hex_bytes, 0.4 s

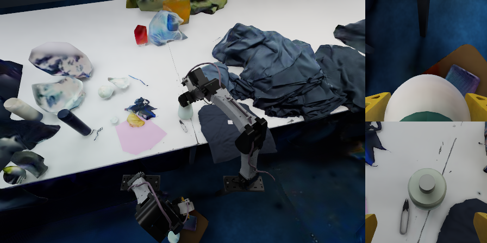R 29 674 535, -33 82 47, 83 1 56, 92. L -3 1042 3, 55 82 15, 33 -5 -94, 68. Camera 905, -1 87 49, 100 2 0

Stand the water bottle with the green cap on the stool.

80080080080080080001E7B58478467FA7F5827B7E
